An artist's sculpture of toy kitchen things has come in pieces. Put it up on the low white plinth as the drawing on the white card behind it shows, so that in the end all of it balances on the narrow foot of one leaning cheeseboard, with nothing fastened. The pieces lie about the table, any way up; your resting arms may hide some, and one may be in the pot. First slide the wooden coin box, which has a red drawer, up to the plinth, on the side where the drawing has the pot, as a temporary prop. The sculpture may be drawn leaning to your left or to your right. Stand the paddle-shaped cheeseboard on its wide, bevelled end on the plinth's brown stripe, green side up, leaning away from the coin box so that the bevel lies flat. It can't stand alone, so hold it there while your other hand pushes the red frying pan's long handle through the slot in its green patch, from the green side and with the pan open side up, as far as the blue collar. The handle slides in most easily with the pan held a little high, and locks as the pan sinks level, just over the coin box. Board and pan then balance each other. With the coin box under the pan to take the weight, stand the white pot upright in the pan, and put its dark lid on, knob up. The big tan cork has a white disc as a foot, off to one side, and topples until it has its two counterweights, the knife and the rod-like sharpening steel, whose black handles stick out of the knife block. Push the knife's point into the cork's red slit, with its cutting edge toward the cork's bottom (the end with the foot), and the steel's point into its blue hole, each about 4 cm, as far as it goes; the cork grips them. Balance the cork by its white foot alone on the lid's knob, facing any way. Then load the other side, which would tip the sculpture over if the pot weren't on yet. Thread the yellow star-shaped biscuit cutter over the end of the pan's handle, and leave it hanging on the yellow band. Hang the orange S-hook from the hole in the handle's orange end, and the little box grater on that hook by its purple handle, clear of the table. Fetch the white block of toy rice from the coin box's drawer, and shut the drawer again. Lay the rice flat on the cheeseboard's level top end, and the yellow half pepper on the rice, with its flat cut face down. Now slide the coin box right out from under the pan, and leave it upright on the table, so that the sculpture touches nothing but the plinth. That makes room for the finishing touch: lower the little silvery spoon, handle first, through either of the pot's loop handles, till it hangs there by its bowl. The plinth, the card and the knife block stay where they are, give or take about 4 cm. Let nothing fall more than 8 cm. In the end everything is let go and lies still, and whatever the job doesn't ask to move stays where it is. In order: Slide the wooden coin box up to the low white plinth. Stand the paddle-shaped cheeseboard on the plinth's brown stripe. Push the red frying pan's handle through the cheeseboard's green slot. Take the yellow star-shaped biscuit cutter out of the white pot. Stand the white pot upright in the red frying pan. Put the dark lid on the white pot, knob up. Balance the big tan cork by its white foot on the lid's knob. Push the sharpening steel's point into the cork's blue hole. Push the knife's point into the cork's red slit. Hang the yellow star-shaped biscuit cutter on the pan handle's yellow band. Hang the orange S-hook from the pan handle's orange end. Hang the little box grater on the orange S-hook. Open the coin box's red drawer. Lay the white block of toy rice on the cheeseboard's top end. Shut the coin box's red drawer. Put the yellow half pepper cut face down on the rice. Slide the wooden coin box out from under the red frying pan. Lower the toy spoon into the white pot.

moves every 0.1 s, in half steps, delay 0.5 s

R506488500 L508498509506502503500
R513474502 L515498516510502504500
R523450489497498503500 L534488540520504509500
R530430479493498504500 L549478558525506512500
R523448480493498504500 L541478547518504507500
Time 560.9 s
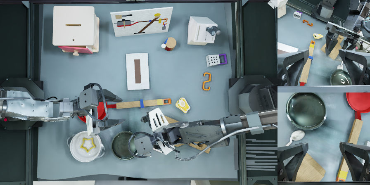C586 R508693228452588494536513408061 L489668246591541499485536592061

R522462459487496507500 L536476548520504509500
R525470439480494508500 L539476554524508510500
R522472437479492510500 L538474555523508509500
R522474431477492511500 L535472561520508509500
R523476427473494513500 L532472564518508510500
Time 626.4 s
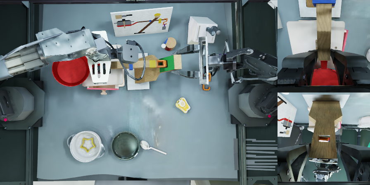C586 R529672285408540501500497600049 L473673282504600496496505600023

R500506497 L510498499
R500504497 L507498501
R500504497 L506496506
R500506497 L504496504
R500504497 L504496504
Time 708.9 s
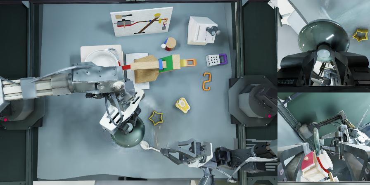C586 R521654218403486519479587455060 L493660234507583445442459430025

R547438505497500494500 L475478580524498493490
R530460499 L485486559516498496490
R531462503494496494500 L481500561517498497490
R538454507496496490500 L474510568521500499490
R547444507492492489500 L468514579524498499490
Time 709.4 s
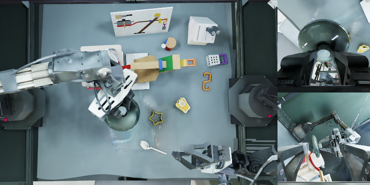C586 R530640219403488521479587455060 L488654249512590459439474425025

R528448500490488490500 L463520582524498499490
R507452493487484493500 L458524583525500500490
R494454489487484496500 L457522579525500500490
R469454486487484501500 L461520572523500503490
R445454481487482504500 L464520563520500503490
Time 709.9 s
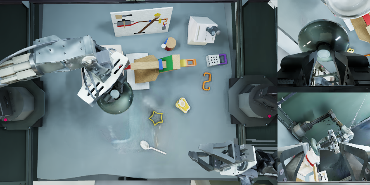C586 R538630222402493519485586452060 L483653260514595471439485422025

R434456478486482506500 L467518555517502503490
R428454484487482507500 L478514541511500503490
R425456484491480506500 L486512528508500503490
R429462488494482503500 L493510518506500503490
R429464497496480501500 L496510513
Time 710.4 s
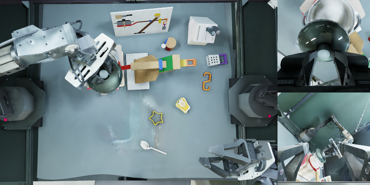C586 R536620220400497507493580441060 L475656275514598487438498421025

R425464504497480500500 L497508511
R438474508499484499500 L497508511
R439482521501486493500 L497508511
R436484532503484489500 L498508513
R447490529503488492500 L498508513
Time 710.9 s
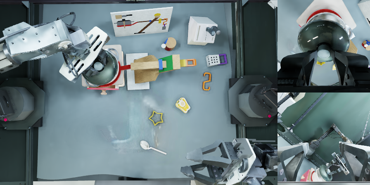C586 R520610219401493492501574432060 L472657279514599492438502421025

R454500542503492486500 L499508510
R457506548506490480500 L499508510
R460506551504494482500 L499508510
R470512563502498479500 L499508510
R478518563503498475500 L499508510
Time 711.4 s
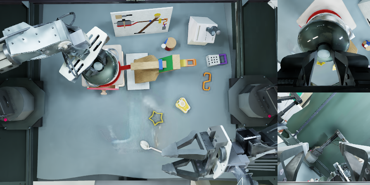C586 R510606225402497482510573432060 L472657279514599492438502421025

R478524575507500473500 L499508510
R484528583509504472500 L499508510
R492528581503504472500 L499508510
R497532582502504470500 L500506506
R497522557500504480500 L500504503
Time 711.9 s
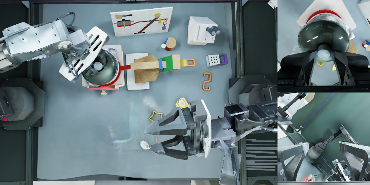C586 R504608235403511476524571434060 L472657279514599492438502421025

R502520557497506480500 L501504501
R509522558497506477500 L501506501
R514528576499510473500 L501504501
R508520557499508482500 L501504501
R512520552496508482500 L501504501
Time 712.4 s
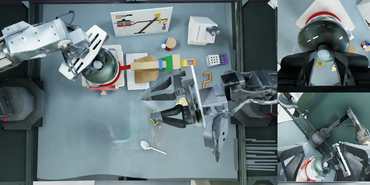C586 R504613252407531481536568436060 L471657280514599493439503421025

R519522560495508477500 L500506503
R526526575496512473500 L501504501
R533526577495514472500 L500504500
R536526571493514473500
R539526568492514474500
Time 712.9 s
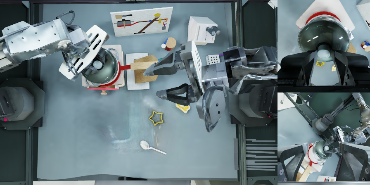C586 R508618263412545484543562434060 L471657280514599493439503421025

R542522565492516474500
R546522564492516474500
R546520558493516476500
R549520558492518474500
R553518557490518476500
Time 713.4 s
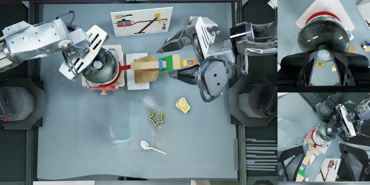C586 R517624278422562491548550428060 L471657280514599493439503421025

R552516553492516477500
R556514549489518477500
R560516547487518476500
R555514544490518479500
R558510541490520479500
